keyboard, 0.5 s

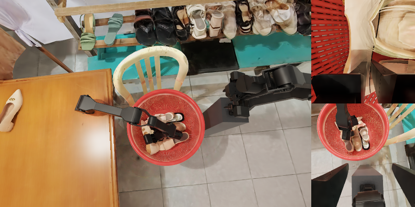R 296 719 222, -41 91 2, 4 0 100, 71. L -32 1173 74, -43 86 -26, 83 49 24, 4. Camera 921, -1 96 27, 100 1 0

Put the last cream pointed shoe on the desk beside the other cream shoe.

L> d1 r16 w3 x4
